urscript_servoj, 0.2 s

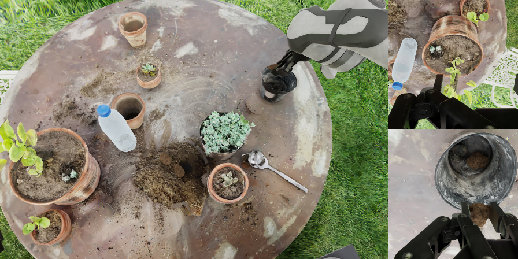R joints -16 21 3 -116 27 146 -75, 641 -413 131, 26 22 -94, -63 77 1, 33. L joints 4 -64 8 -161 3 126 6, 344 366 389, 48 -1 -88, -2 100 -2, 89. Camera 220 34 841, 39 -14 -91, -34 -94 0
servoj([-0.2785, 0.3722, 0.0566, -2.0238, 0.4776, 2.5539, -1.3111]) # right
rq_move(161) # right
servoj([0.0721, -1.1105, 0.1315, -2.8065, 0.0470, 2.1921, 0.0978]) # left
rq_move(0) # left

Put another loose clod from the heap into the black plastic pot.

servoj([-0.2812, 0.4486, 0.0684, -2.0231, 0.5157, 2.6279, -1.3585]) # right
rq_move(254) # right
